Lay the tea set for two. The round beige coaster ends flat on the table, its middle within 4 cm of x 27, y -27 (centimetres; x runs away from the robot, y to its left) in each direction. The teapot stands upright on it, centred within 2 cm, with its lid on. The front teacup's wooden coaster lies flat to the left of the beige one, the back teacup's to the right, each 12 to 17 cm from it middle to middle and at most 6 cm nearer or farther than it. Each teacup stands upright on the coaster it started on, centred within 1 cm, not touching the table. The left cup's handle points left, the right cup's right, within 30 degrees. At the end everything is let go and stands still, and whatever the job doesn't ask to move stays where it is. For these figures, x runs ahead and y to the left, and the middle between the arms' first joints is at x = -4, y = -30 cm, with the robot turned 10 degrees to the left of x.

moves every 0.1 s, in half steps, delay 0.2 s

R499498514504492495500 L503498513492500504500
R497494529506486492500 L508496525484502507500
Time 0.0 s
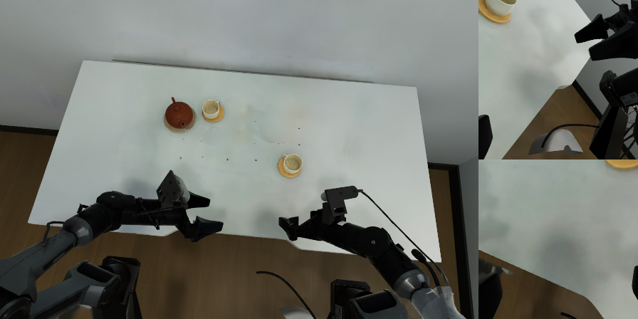C569 R540691281450578537587544523100 L489678280588547508540435435100

R495492553511474486500 L510496544471500513500
R496488569515466481500 L510496557466500516500
R498492576516460477500 L504498565462496521500
R500498575516460477500 L500502567461494525500
R505504576516458477500 L494508567463492529500
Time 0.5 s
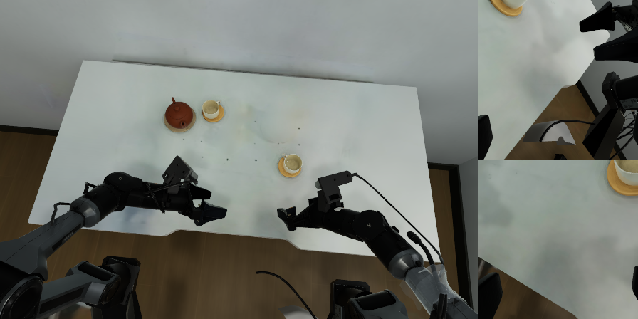C569 R539690291451580535586535538100 L490678289583556500547429448100

R506508578516458477500 L487514570465488531500
R508512576513458477500 L481516570468484530500
R509516577513460477500 L479518570472482531500
R513520575513460477500 L475518572475480531500
R516524572512460479500 L472518572476478532500
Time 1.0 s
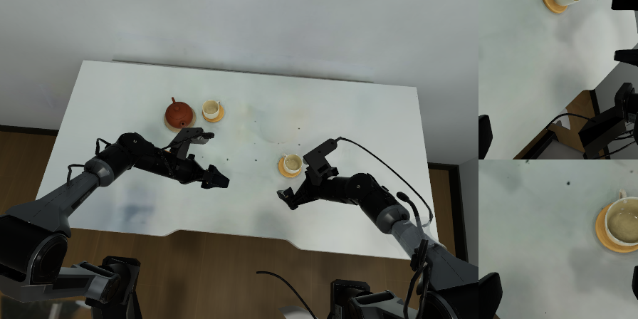C569 R540693307455584530576518563100 L488681305570571493567431470100

R519528572512460479500 L467518571479476532500
R520530570512458479500 L466518570482474532500
R519528559510464482500 L463516571484472529500
R518524548508470484500 L462516572487470528500
R513514529505480491500 L460514571490468528500
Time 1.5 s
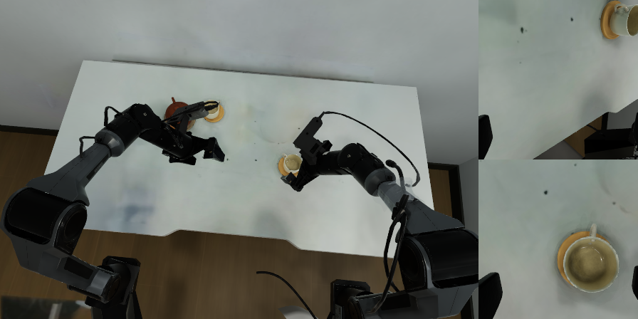C569 R543699321459588525558504581100 L482686320554584493584446492100

R509506515502490494500 L457514571490466528500
R506500505 L456512570493466528500
R505498504 L456512570494464526500
R502496504 L455510571497464526500
R502496504 L452508572498462524500
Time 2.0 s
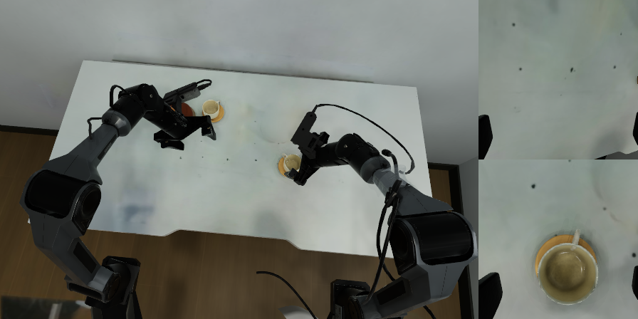C569 R544701324461589523552500586100 L474689335538593499592463516100

R503498503 L450506570501460524500
L450504570501460524500
L447502571504458524500
L450500565504460521500
L462498546504470514500
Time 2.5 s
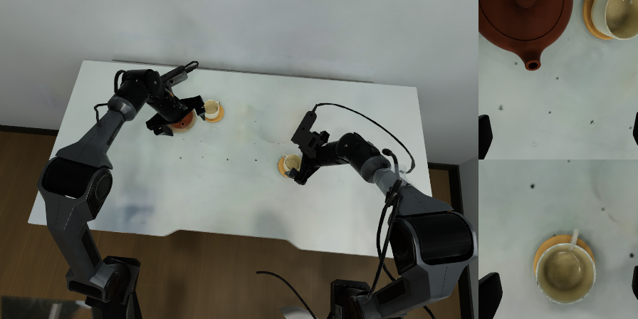C569 R545701325461589523551500586100 L465692349521598506589479541100

L468496539505474512500
L472494534505478509500
L474492535505480509500
L475494531505482509500
L482494522504486508500
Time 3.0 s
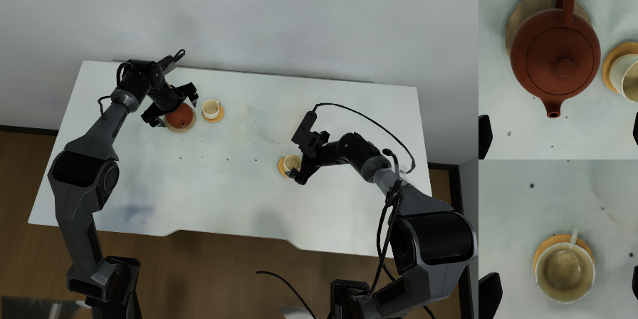C569 R545701325461589523551500586100 L458693357510599511581485556100

L483494517503488505500
L487492515503490505500
L486492517505490504500
L486492517505490504500
L486492517505490504500
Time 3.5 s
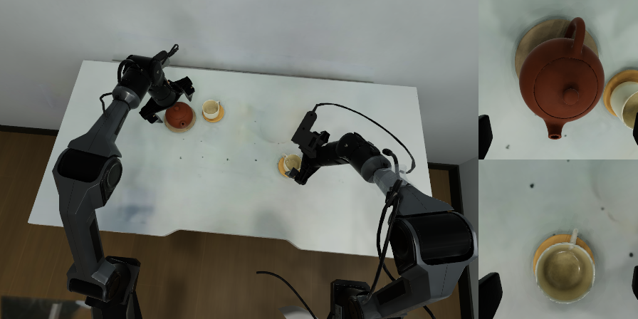C569 R545701325461589523551500586100 L455693361505599513577487563100

L487492515505492504500
L491492511503494503500
L495492506
L496492505
L497494503
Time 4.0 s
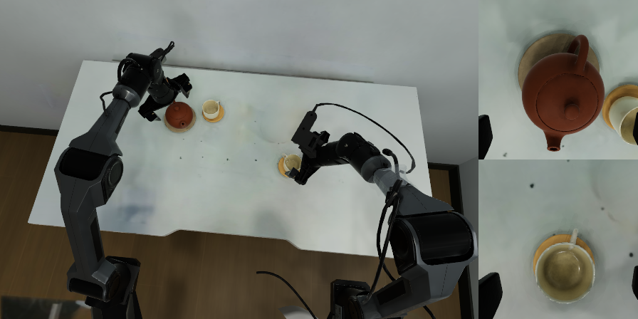C569 R545701325461589523551500586100 L454693363503599515574488566100

L497492503
L497494503
L499496502
hold
hold
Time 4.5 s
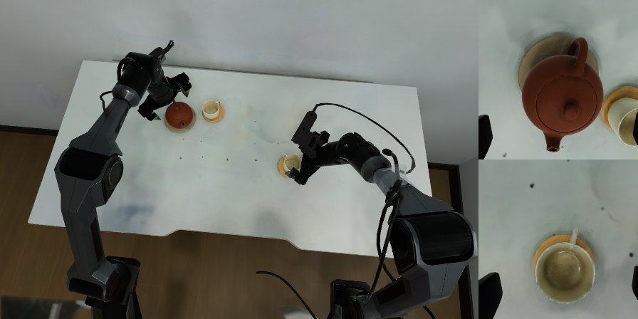C569 R545701325461589523551500586100 L453692363503599515574488567100

hold
L511528499
L520556498
L524568496
L523578501
L518576507
L511562512
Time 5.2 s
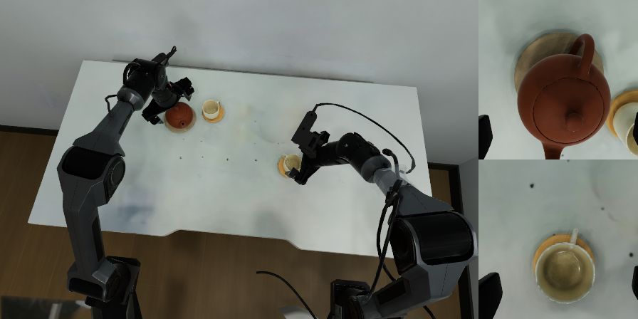C569 R545701325461589523551500586100 L455700363502599515573488567100

L508550509
L508540506
L506528505
L506522502
L504516501502502501493
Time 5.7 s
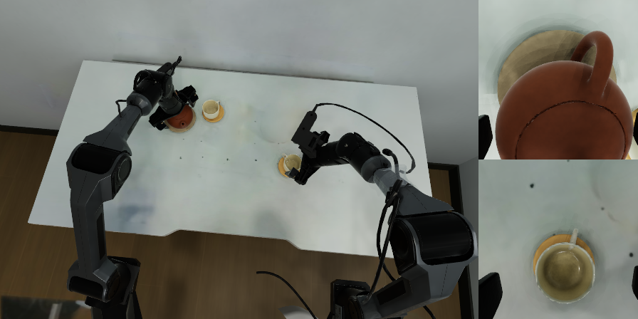C569 R545701325461589523551500586100 L456709364502599515573488567100

L506512499502502501493
L506512499500502500491
L507510498500502500494
L507510498500502500492
L507510498500502500494
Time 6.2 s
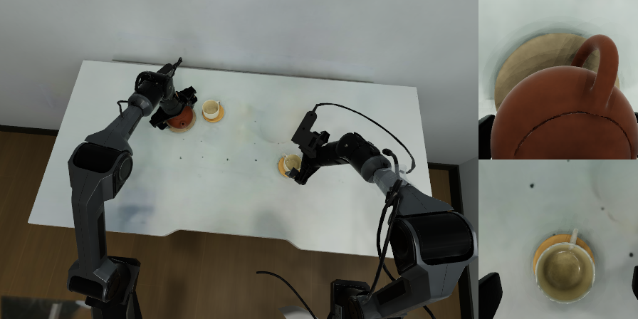C569 R545701325461589523551500586100 L456711365502599516573488567089

L507508498500502500491
L505508497500502500491
L505486497500502500492
L505464497
L504466495
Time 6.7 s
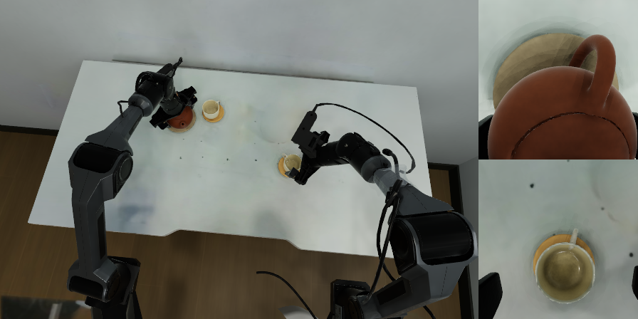C569 R545701325461589523551500586100 L456711365502599516574488567088

L504470498
L502470504
L501470506
L499470507
L501470508
L501472508
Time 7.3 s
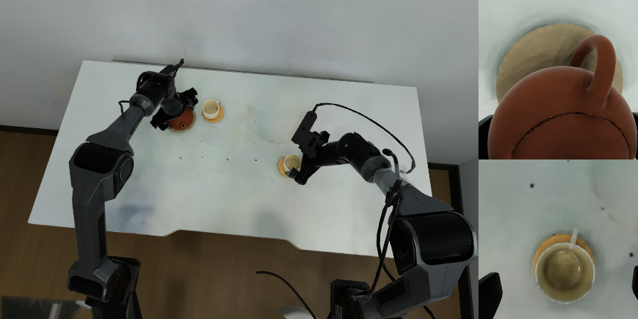C569 R545701325461589523551500586100 L456710363501599513574490566088

L501476506
L499484504
L499494502
hold
hold
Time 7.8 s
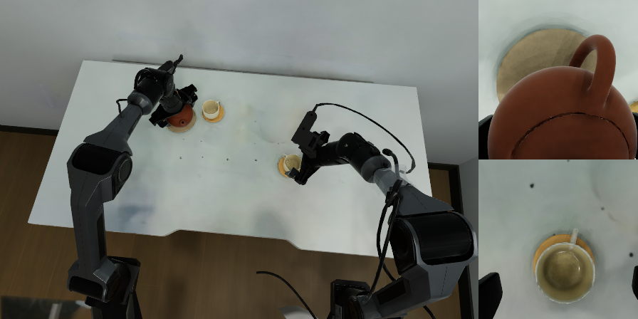C569 R545701325461589523551500586100 L457707364502599515574488566088

hold
R501528498 L496502492
R505558497 L493504484
R505562494 L493504484
R495564503 L485506467501502498490
R481562513 L478508451
R483550515 L471510435501504498490
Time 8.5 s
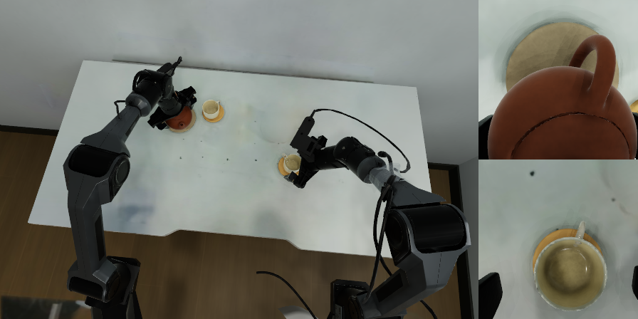C569 R545710324461589521551502586100 L456707361501599514574489566088

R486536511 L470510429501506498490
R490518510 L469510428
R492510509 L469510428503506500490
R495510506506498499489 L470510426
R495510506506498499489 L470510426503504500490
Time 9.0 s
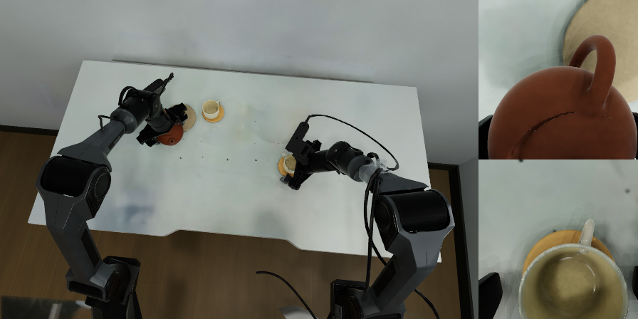C569 R543717325461590521552502586100 L449707345502599514577490564088

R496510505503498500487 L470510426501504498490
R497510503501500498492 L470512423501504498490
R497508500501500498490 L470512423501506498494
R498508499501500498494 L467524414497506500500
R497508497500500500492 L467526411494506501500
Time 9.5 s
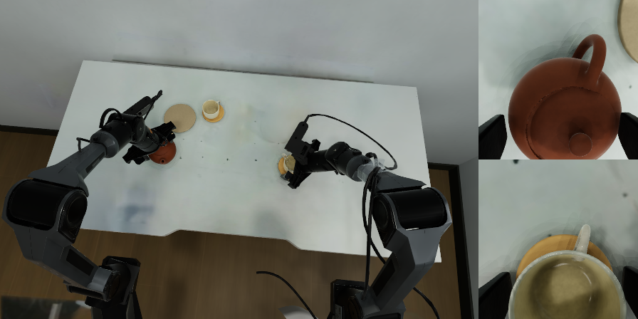C569 R543718326461589523551501586081 L443705331503598518579487560078

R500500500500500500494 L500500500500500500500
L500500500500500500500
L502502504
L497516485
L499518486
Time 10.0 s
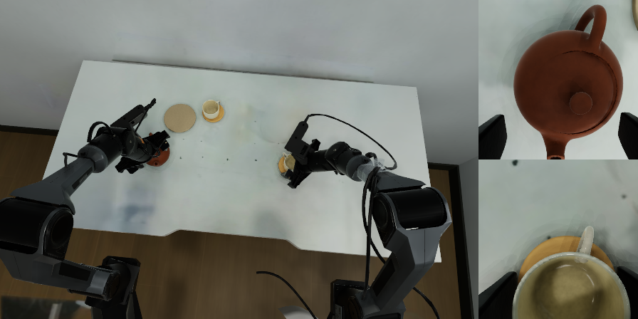C569 R543718326460589523551501586073 L441704327504598521579484559079

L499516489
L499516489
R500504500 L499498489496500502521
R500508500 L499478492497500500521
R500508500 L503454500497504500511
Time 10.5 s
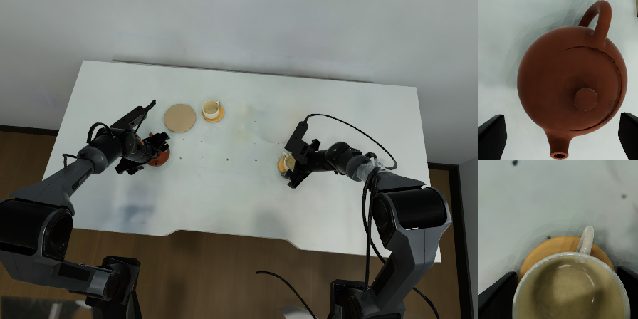C569 R543718326460589523551501586073 L440704326504598520579485559088

R500508500 L508436509499510502500
R500508500 L522446533502524504500
R500508500 L534464551504536508500
R500508500500500497495 L543484561505546509500
R501508498500500497495 L546502564504550511500
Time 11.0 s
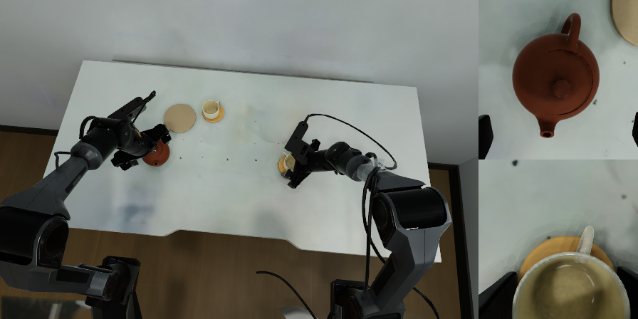C569 R543718327460589523551501586073 L443693330505597522585484551099

R501508498500500497491 L547512562503550513500
R501508498500500497492 L550514562504550511500
R501484498500500497492 L554516560504550511500
R501460498 L554516557504550511500
R503462497 L557518554504550511500
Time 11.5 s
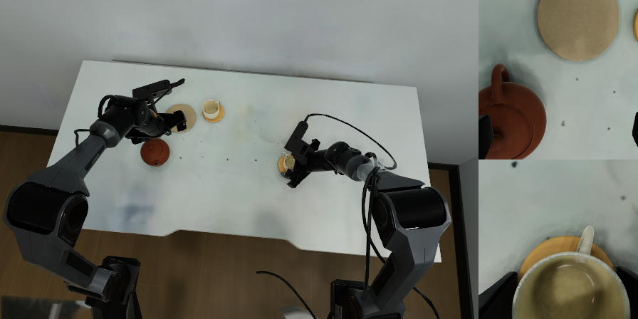C569 R543718327460589523552500586072 L452693344507597525597488519099

R500466500 L556520551504550511500
R495472503 L559522548505548509500
R492476504 L560524547505548509500
R492476504 L563526543505548509500
R492476504 L561526539505546509500
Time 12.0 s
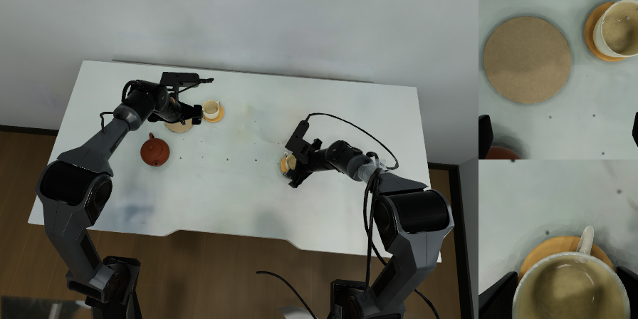C569 R544717326463590523552500585072 L463696356510595528599495485099

R495480503 L545522524503534505500
R497486503 L540522517502528504500
R499494502 L535522513502524504500
L535520513502524504500
L532520511502522504500
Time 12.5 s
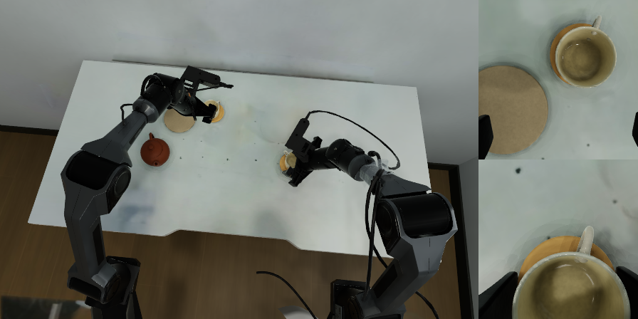C569 R543714327462589523551499586072 L471699363513595530592500461099

L525516507500516503500
L522516505499512502500
L520516504499512502500
L522516502499512502500
L523516503499512502500
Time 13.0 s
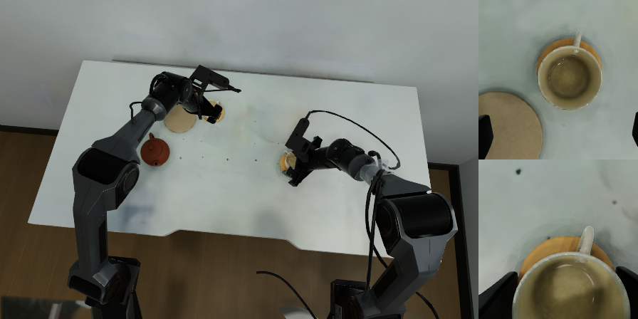C569 R543714327462589523551499586072 L475701365514594531587503451099

L523516503499512502500
L517514501497508500500
L513512497497506500500
L509512495
L508512496
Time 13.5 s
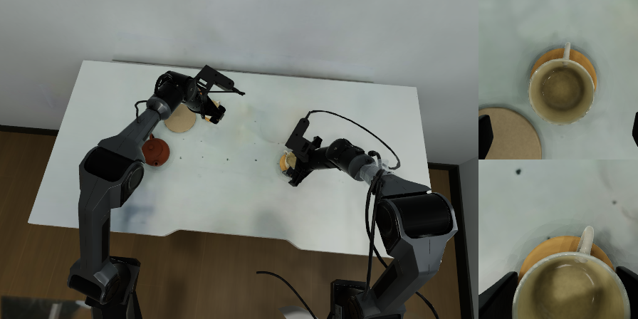C569 R543714327462589524551499586072 L477702367515594531584505445099

L508510496
L508510496
L507510495
L504506495
hold
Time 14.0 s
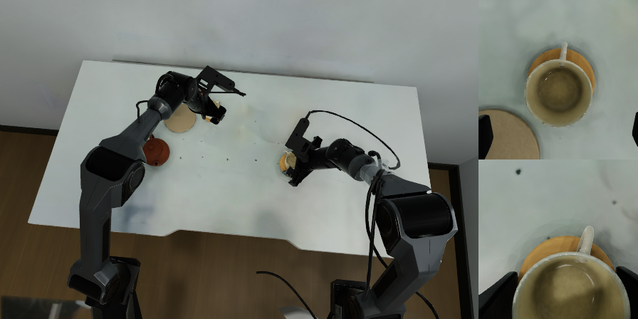C569 R543714327462589524551499586072 L478703366515594530583504444099

hold
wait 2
R483500496500496500490 L507524516500500497500
R467500493500492500490 L513548534
R456500490500488500490 L517564542499500494500
R440502487500484500490 L511560534
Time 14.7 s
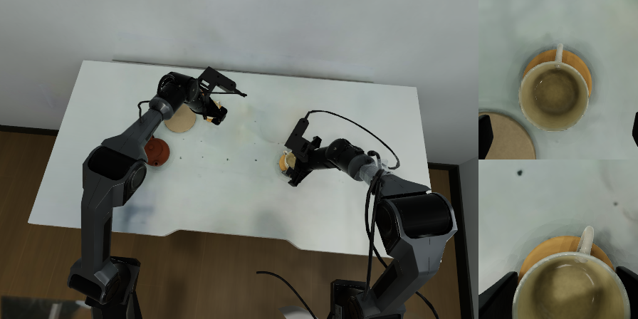C569 R541714326461589523550499587072 L480706368516594530583503444099

R426504483500482500490 L506546528
R420508481497480500490 L503532525
R417510479497480500490 L501518521507498498494
R418510477497480500490 L499510517507496498494
R418510477497480500490 L499506514507498498500
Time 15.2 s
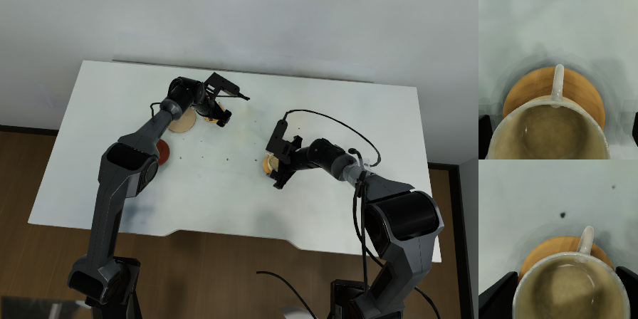C569 R527712324458589519538498592072 L482717371517595527582501443097

R415510477497478497490 L497508510504498498488
R415510477497478497490 L495512506503498500488
R418510477497480497490 L495514503500498500494
R418510477497480497490 L495512503500498500492
R417510479496480499490 L495508506501498498492
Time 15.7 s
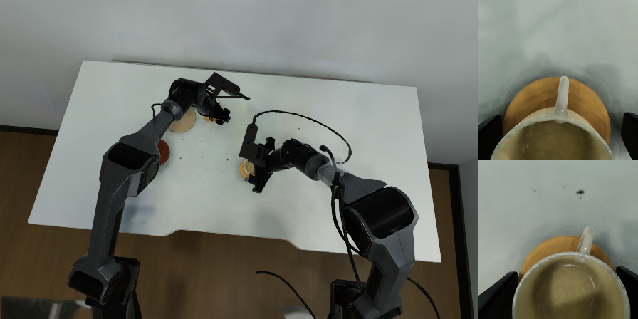C569 R509712320456589512524498597072 L483718372518594529583502444082

R417510479497478500490 L496506505501498498495
R418510477498478499490 L496506505503498500492
R417510476498478499490 L496506505502498501493
R418508477497480497490 L497506503500498500495
R421508479497480497490 L496506502500500500492
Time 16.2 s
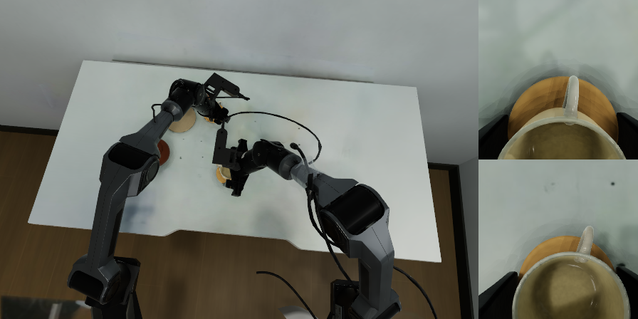C569 R491713317454589505508498600072 L482718373518594529583502444072

R424508479497480497490 L496506502500500500492
R441510483498484499490 L496480502500500500492
R459510484498488499490 L497458500
R479524491 L497460500
R493536496 L497464500
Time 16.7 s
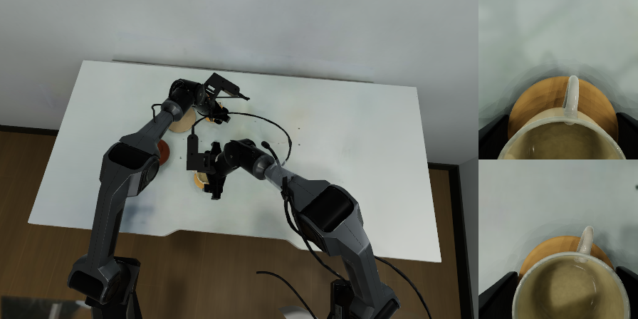C569 R477713313454589498495499600072 L482718372518594529583501444072

R498538499 L499466504
R499534502 L499466507
R496522505 L499466507
R496516505 L499466507
R496512505 L499470507
